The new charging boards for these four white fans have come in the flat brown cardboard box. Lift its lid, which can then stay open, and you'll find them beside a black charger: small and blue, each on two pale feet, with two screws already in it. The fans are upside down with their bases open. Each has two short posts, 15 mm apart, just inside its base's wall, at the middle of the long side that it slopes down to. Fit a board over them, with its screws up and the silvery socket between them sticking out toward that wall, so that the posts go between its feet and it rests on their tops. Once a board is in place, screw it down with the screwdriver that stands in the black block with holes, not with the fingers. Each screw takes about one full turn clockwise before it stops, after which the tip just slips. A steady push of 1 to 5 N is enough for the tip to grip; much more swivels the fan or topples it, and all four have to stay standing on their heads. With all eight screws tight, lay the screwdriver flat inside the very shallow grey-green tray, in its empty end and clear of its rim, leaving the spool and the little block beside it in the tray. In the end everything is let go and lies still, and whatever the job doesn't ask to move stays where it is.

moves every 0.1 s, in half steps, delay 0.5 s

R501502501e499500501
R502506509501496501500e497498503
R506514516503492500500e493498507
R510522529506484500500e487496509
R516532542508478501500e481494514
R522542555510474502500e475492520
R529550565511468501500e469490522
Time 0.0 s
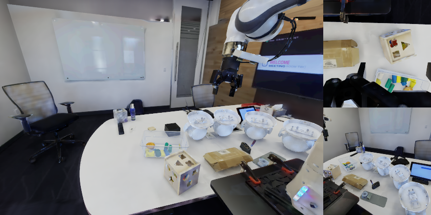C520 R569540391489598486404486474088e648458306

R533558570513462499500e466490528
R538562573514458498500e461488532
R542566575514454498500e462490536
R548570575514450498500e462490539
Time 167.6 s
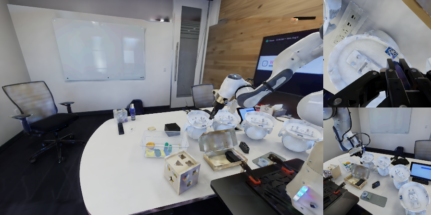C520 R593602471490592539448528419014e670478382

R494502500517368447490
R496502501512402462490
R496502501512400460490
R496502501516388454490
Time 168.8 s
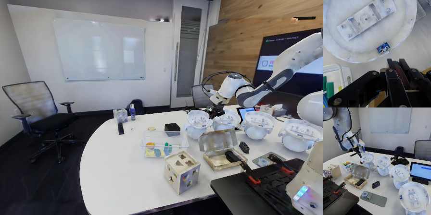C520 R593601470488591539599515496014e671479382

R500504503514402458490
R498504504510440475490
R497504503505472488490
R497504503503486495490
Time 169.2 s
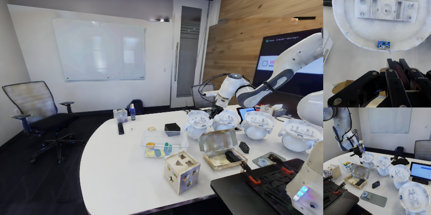C520 R593601470488591539590494543014e672479382

R497504503501494499490
R499506501
R500506503
R500504503
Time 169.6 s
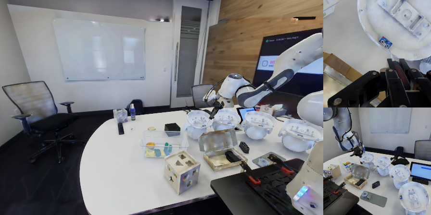C520 R593601470487591538558475578014e672479382

hold
R498498504
R498498504
R500498506
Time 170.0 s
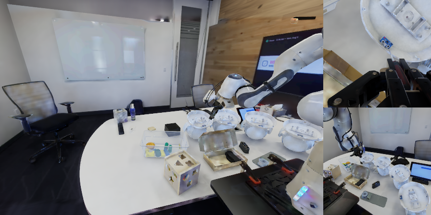C520 R593601470487591539554473580014e673480382

R500498503
hold
hold
hold
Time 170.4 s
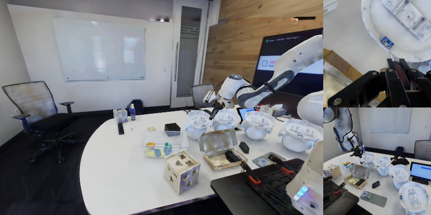C520 R592602470487591538554474580014e674481383

R497504503e491500505
R494514508e484504515
R491520511e479506519
R491518511e481506517
R491514508
R494508505
R496506504
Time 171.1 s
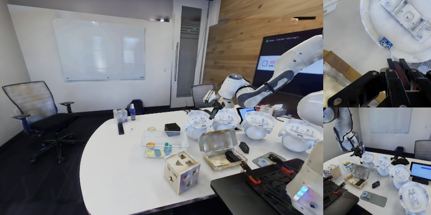C520 R592602471487591539554474580014e674481383

R497506503
R497506503
R496504501
R496500501
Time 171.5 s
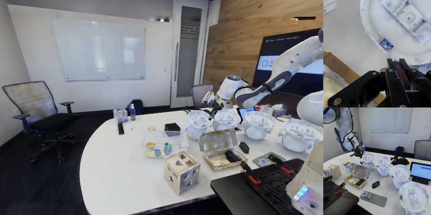C520 R592603472487591538553473580014e672481385

R496498501
hold
hold
R500502500
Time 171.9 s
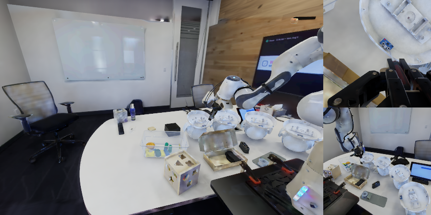C520 R592604472488591539554473580014e672482385

R501506501
R501506501
hold
hold
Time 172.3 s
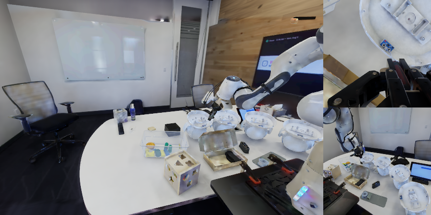C520 R591604472487591539554474580014e671482385

hold
R499502501495540515490
R500502500489582533490
R500502500484612546490
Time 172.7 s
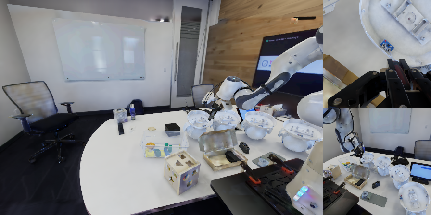C520 R591605472487591539554474580014e671482386

R500502500483626553490
R500502500480632555490
R500502500481636557490
R500502500479636558490
R500502500479638558490
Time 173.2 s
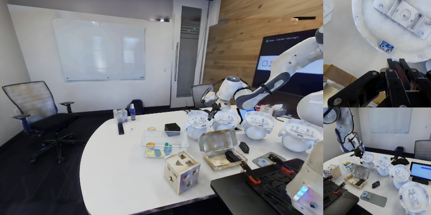C520 R591605472487591539574482565014e671482386

R500502500478640560490
R500502500478640560490
R500502500479638561490
R500502500481638560490
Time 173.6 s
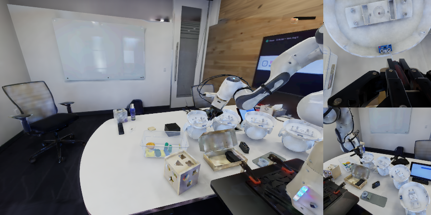C520 R591605472487591539599512505014e671482386

R500502500479638558490
R500502500479640558490
R500502500478640560490
R500502500478640560490
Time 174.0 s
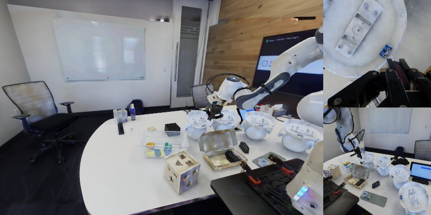C520 R591605472488591539570536438014e671482386

R501500499479640558490
R501500499479638558490
R501500499479638558490
R501500499479640558490
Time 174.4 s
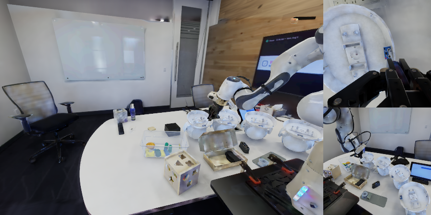C520 R591605472487591539501540408014e671482386

R501500499479640558490
R503500500479640558490
R504500499479642558490
R504500499479642558490
